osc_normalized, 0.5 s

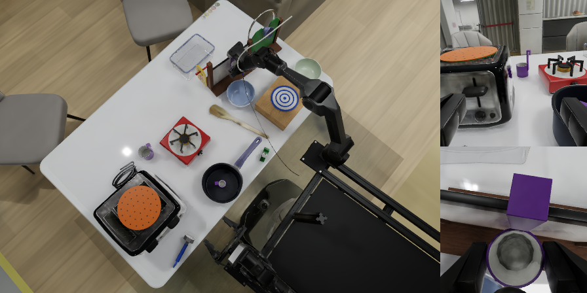R 572 -312 109, 51 -2 -86, -3 -100 0, 45. L 186 284 177, 100 -2 -4, -2 -99 -12, 87. Camera 216 227 1154, 16 -19 -97, -77 -64 0

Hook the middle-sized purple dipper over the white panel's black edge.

[0.004, 0.001, -0.012, 0.000, 0.000, 0.000, 1.00, 0.000, 0.000, 0.000, 0.000, 0.000, 0.000, -1.00]
